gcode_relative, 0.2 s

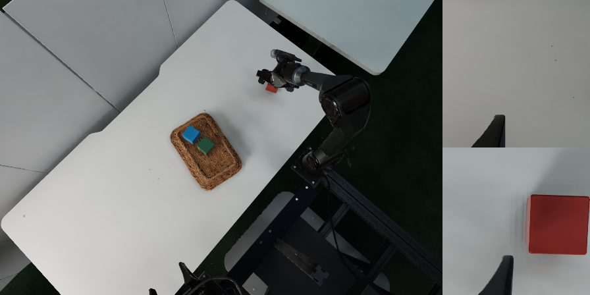R 302 -469 95, 13 -29 -95, -92 -38 -1, 84. L 127 275 296, 80 -18 -57, -15 -98 9, 97. Camera 154 29 1018, 14 -16 -98, -75 -66 0

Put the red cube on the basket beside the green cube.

T1 G91 G1 X1.0 Y-0.9 Z-1.1 A0.0 B0.0 C0.0 S84.3
T2 G91 G1 X0.0 Y0.0 Z0.0 A0.0 B0.0 C0.0 S97.9
